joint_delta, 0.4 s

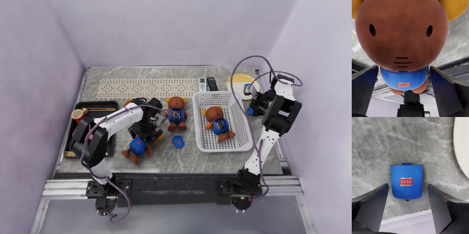R joints -26 135 114 -73 -25 -97, 417 -465 27, 13 40 -91, 94 -34 -2, 67. L joints -37 98 70 -65 -1 4, 207 162 72, -4 5 -100, -64 -77 -1, 86. Camera -171 12 948, 51 -2 -86, -2 -100 2

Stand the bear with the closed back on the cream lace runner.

R500500500500500500501 L501499477522503506501
